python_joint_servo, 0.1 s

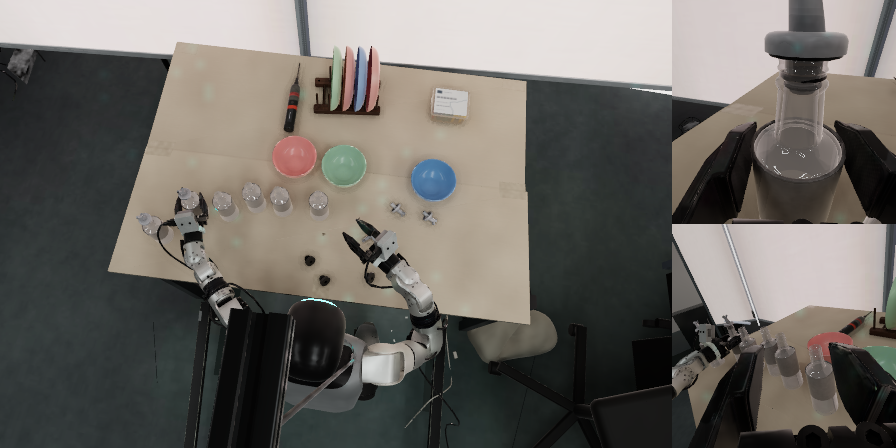R joints -33 -37 -5 -34 73 47 4, 300 -35 244, 58 81 5, 80 -55 -24, 44. L joints -31 29 47 35 -5 -4 -24, 364 417 103, 96 30 0, 30 -95 1, 53. Camera -32 -43 1367, 29 4 -96, 15 -99 0
right.servo_j([-0.570, -0.650, -0.094, -0.593, 1.283, 0.823, 0.065])
right.gripper.move(0.044)
left.servo_j([-0.543, 0.511, 0.812, 0.609, -0.089, -0.076, -0.420])
left.gripper.move(0.053)

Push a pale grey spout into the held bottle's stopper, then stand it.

right.servo_j([-0.542, -0.647, -0.084, -0.608, 1.255, 0.811, 0.080])
left.servo_j([-0.542, 0.511, 0.812, 0.612, -0.087, -0.077, -0.419])
left.gripper.move(0.072)
